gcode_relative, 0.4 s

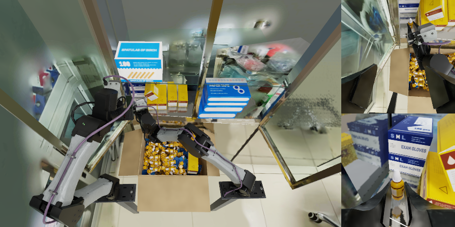R 464 209 100, 94 32 12, 31 -95 6, 22. L 277 250 308, 83 0 -56, -1 -100 -2, 87. Camera -176 44 958, 55 -2 -83, -2 -100 0

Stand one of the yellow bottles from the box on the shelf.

T1 G91 G1 X5.6 Y2.2 Z-1.5 A-0.2 B-0.1 C-0.2 S7.0
